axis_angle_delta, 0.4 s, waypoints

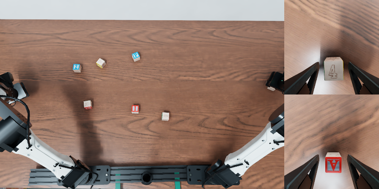R 391 -588 29, 36 -17 -92, -44 -90 -1, 63. L 346 586 20, 35 18 -92, 48 -88 1, 62. Camera 27 24 892, 34 0 -94, 0 -100 0

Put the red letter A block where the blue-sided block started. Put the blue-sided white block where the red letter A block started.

right position: -2.3 1.0 5.6; rotation: -0.65 -0.26 -0.72 0.3; gripper: 6.4
left position: -2.1 -1.2 5.6; rotation: 0.92 -0.24 0.30 0.3; gripper: 6.4
